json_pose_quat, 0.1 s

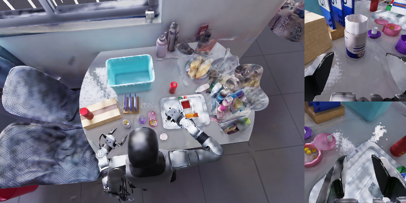R 292 -141 102, 68 51 -53, 69 -69 22, 36. L 193 165 56, 75 -62 -22, -64 -77 1, 78. Camera -21 -20 1068, 37 -2 -93, -8 -100 -1
{"right": {"position": [0.292, -0.141, 0.102], "rotation": [0.095, -0.785, -0.383, -0.477], "gripper": 0.036}, "left": {"position": [0.193, 0.165, 0.056], "rotation": [0.214, 0.736, -0.263, 0.586], "gripper": 0.078}}

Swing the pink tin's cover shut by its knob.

{"right": {"position": [0.299, -0.128, 0.096], "rotation": [0.100, -0.780, -0.428, -0.446], "gripper": 0.034}, "left": {"position": [0.193, 0.166, 0.056], "rotation": [0.214, 0.737, -0.263, 0.585]}}
